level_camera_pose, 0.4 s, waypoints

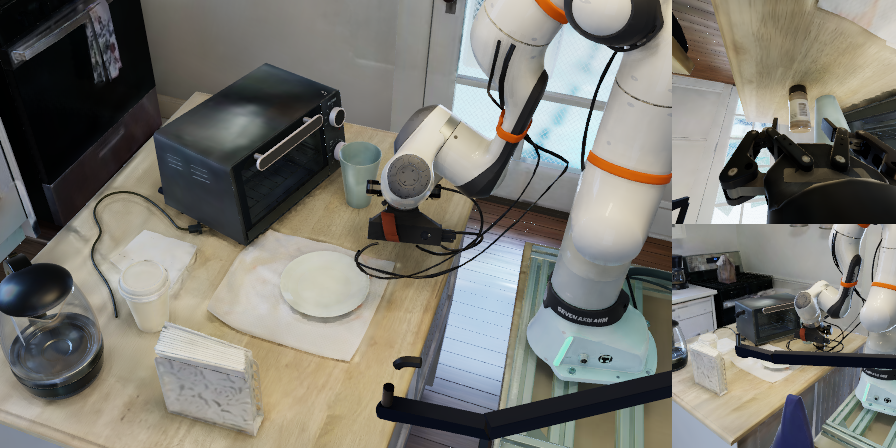R 140 942 1156, 7 69 72, -100 0 10, 77. Camera 1038, 0 66 75, 100 -1 0
R535735539507569572400500510077

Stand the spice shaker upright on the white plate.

R534748549508570571401500511070
